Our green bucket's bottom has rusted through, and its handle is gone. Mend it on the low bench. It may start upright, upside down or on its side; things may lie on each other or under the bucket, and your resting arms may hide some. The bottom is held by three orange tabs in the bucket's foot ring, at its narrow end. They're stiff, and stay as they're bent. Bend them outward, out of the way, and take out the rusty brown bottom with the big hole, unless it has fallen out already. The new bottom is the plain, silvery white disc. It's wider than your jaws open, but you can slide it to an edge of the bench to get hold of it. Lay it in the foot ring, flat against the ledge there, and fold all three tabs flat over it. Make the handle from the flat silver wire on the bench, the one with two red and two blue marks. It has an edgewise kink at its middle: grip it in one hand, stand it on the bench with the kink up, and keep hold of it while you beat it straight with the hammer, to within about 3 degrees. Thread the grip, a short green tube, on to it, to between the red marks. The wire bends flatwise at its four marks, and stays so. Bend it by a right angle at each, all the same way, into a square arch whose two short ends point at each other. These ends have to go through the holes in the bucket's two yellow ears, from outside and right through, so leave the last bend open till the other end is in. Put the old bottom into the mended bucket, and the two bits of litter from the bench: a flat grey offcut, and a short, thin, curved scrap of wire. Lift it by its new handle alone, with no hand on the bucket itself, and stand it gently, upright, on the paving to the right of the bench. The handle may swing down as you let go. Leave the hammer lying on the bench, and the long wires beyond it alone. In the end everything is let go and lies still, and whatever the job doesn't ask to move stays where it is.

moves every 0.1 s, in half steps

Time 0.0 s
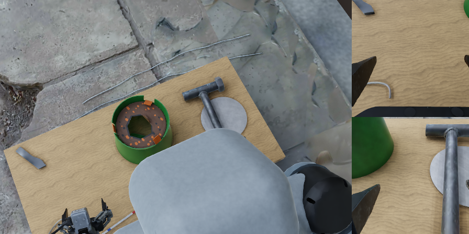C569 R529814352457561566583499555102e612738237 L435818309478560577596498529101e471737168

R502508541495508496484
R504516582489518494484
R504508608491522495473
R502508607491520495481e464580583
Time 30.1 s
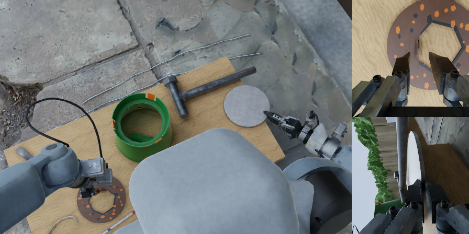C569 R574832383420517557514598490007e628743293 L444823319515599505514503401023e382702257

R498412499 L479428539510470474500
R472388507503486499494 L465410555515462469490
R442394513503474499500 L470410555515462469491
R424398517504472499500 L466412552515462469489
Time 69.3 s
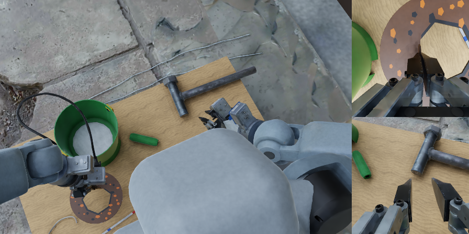C569 R522800368451572549570499571026e640714310 L445809316524597502510499401002e387666272

L513394492503494499498
L510402508503488499498
L497424539502476501498
L486440567502466501498
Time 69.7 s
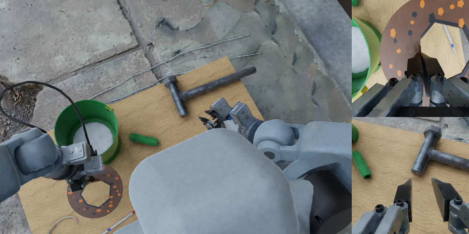C569 R522800368451572549570499571026e640714310 L446789318525597505524499403002e386657260

L474458595504460501498
L468470612504456501498
L467486616502460501498
L465496615502466501498
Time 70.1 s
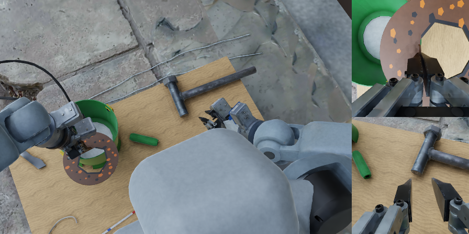C569 R522800368451572549570499571026e640714310 L442784336522597512549499413002e387658264

L460504615502470501498e529496572
L459510615502474501498e535492579
L460536592501482504498
L467560567501486503498
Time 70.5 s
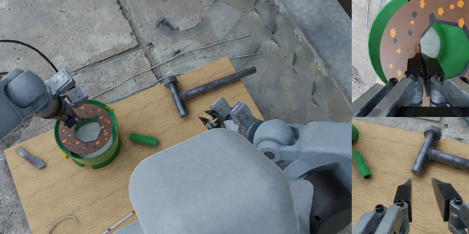C569 R522800368451572549570499571026e640714310 L435788359519597516564500424002e393660280

L487590531500492500498
L494608511e516554550
L501618496e517558548
L493618495
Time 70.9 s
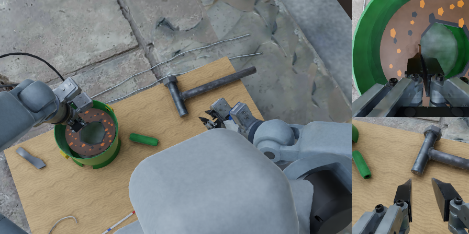C569 R522800368451572549570499571026e640714310 L434809362519597517566500425002e395671289

L493594495
L495570496
L496544501
L496532499
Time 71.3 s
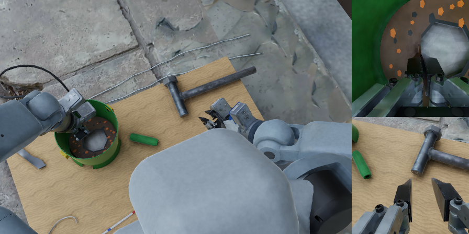C569 R522800368451572549570499571026e640714310 L434822362519597517566500425002e397680293

L497516501500500500514
L498506499500500500514
L498500499499500502511
L498500499499500502505
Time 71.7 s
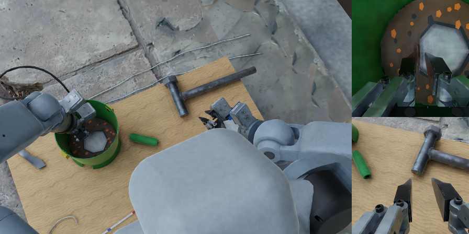C569 R522800368451572549570499571026e640714310 L434823362519597517567500425013e397681294

hold
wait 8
L500454500
L500408500
L502382507
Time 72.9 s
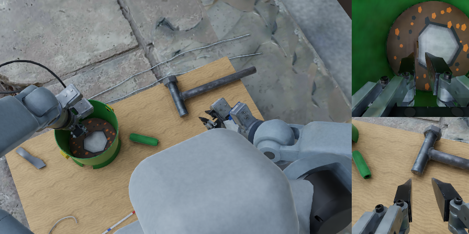C569 R522800368451572549570499571026e640714310 L433812361518597516567500426014e396673290

L505382504
L498400487
L491418473
L473462433497500501507
